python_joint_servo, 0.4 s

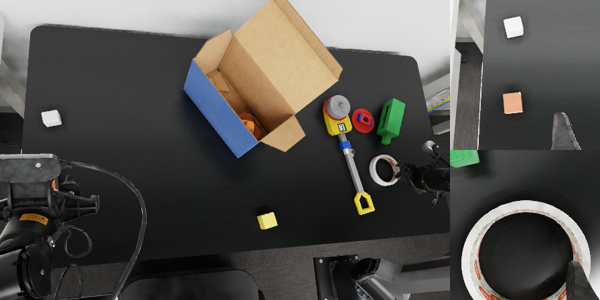R joints -48 108 -51 2 23 -9, 233 -563 43, 19 -16 -97, -67 -75 -1, 23. L joints 11 58 -49 -10 53 14, 259 317 269, 57 -3 -82, -6 -100 0, 38. Camera 163 197 850, 22 -27 -94, -12 -96 25
right.servo_j([-0.840, 1.891, -0.897, 0.041, 0.404, -0.153])
right.gripper.move(0.023)
left.servo_j([0.189, 1.007, -0.861, -0.166, 0.921, 0.252])
left.gripper.move(0.038)

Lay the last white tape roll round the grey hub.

right.servo_j([-0.837, 1.955, -0.900, 0.043, 0.354, -0.156])
